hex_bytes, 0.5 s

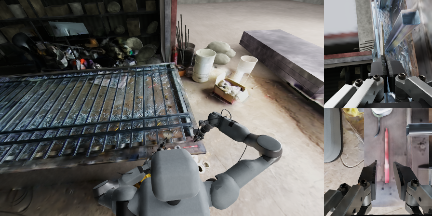R 254 1017 590, -34 94 -3, -9 0 100, 24. L 8 1058 639, 40 10 91, -5 100 -9, 2. Camera 1153, -2 71 70, 100 3 0

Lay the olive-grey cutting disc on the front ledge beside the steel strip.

800800800800800800C1269784B55B8066E17DEFFF
